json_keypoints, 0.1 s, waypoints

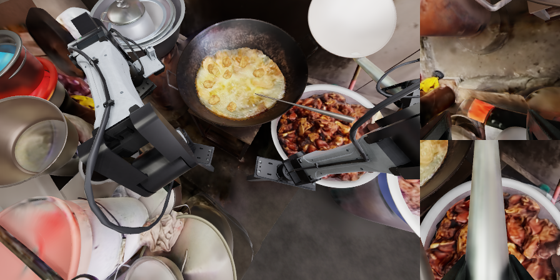R 279 -403 405, 63 20 -75, 39 -92 9, 31. L 176 370 415, 36 32 -88, -47 -75 -47, 59. Camera -84 4 798, 26 19 -95, 24 -96 -12
{"right": {"points": [203.4, -426.6, 495.1, 268.9, -379.7, 402.6, 288.8, -426.0, 407.1]}, "left": {"points": [133.2, 330.6, 519.9, 157.2, 340.0, 396.2, 194.6, 399.2, 433.4]}}

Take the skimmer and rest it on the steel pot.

{"right": {"points": [221.7, -385.7, 501.1, 289.9, -351.1, 408.0, 298.5, -369.0, 409.8]}, "left": {"points": [145.8, 308.2, 510.2, 172.4, 316.6, 387.0, 217.7, 368.1, 425.4]}}
